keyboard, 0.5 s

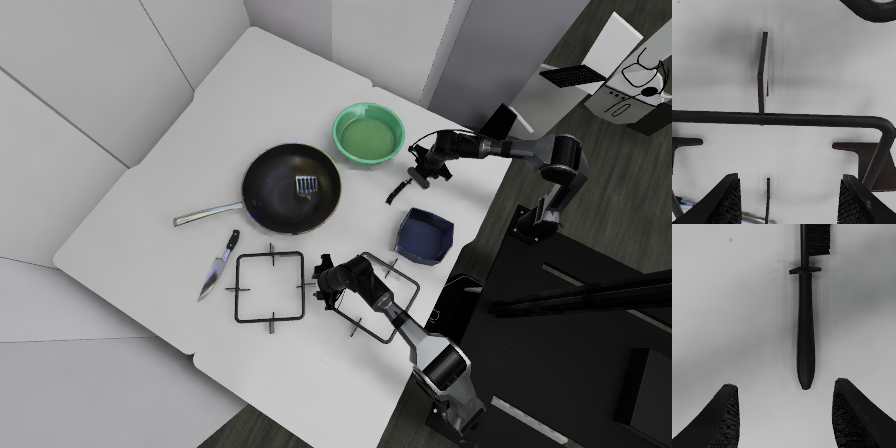R 292 977 496, 4 98 18, -70 -10 71, 41. L -54 936 117, -45 89 -3, 8 0 -100, 41. Camera 1095, 0 95 30, 100 0 0

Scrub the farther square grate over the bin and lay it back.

L> d1
